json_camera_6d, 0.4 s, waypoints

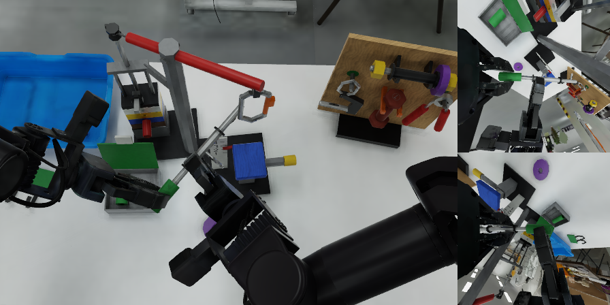R -60 18 826, -39 -48 79, -57 -54 -62, 15. L -129 81 823, 72 31 62, 53 32 -78, 26. Camera 1012, 0 -33 -94
{"right": {"position": [-0.060, 0.018, 0.826], "rotation": [-0.719, 0.693, 0.059, -0.572, -0.541, -0.616], "gripper": 0.015}, "left": {"position": [-0.129, 0.081, 0.823], "rotation": [0.446, -0.892, -0.068, 0.528, 0.324, -0.785], "gripper": 0.026}}

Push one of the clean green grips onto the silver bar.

{"right": {"position": [-0.073, 0.029, 0.822], "rotation": [-0.709, 0.705, 0.035, -0.567, -0.540, -0.622], "gripper": 0.000}, "left": {"position": [-0.118, 0.068, 0.820], "rotation": [0.440, -0.893, -0.091, 0.517, 0.335, -0.788], "gripper": 0.012}}
